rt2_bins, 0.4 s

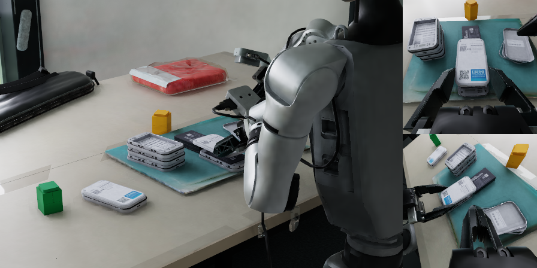R 331 -69 73, 17 71 -68, 85 -46 -27, 0. L 281 10 37, 81 -1 -58, -1 -100 1, 59. Camera -626 849 550, 71 -60 -37, -65 -76 0

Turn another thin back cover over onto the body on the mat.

0 128 128 128 128 128 128 255 123 128 127 128 127 130 104
